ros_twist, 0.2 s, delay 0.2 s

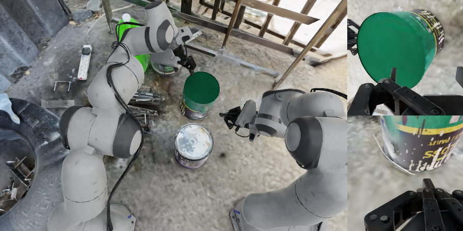R 469 -226 49, 47 68 -56, 83 -56 0, 0. L 615 -36 227, -24 -35 -91, 51 75 -42, 87. Camera 37 50 1124, 38 -3 -93, -5 -100 1

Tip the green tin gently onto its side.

right_twist: {linear: {x: 0.014, y: 0.028, z: -0.016}, angular: {x: -0.07, y: 0.02, z: -0.01}}
right_gripper: {position: 0.000}
left_twist: {linear: {x: -0.040, y: -0.058, z: -0.112}, angular: {x: 0.05, y: 0.05, z: -0.01}}
left_gripper: {position: 0.088}
